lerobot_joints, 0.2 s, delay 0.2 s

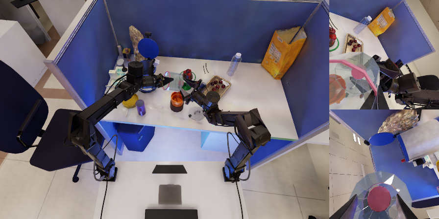R joints 21 95 40 64 -21 116, 405 -68 232, 72 69 10, -22 36 -91, 54. L joints -24 92 76 -2 41 -37, 376 -7 293, 32 -92 -22, -52 -36 77, 2. Camera -172 12 916, 52 1 -85, 1 -100 -1
{"right_j1.pos": 21.3, "right_j2.pos": 95.1, "right_j3.pos": 39.9, "right_j4.pos": 63.5, "right_j5.pos": -20.5, "right_j6.pos": 116.3, "right_grip.pos": 62, "left_j1.pos": -24.3, "left_j2.pos": 92.5, "left_j3.pos": 76.5, "left_j4.pos": -1.7, "left_j5.pos": 41.5, "left_j6.pos": -36.6, "left_grip.pos": 3}

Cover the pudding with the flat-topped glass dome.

{"right_j1.pos": 21.5, "right_j2.pos": 95.8, "right_j3.pos": 40.7, "right_j4.pos": 62.8, "right_j5.pos": -20.3, "right_j6.pos": 115.8, "right_grip.pos": 20, "left_j1.pos": -24.2, "left_j2.pos": 92.5, "left_j3.pos": 76.4, "left_j4.pos": -1.5, "left_j5.pos": 41.5, "left_j6.pos": -36.6, "left_grip.pos": 0}
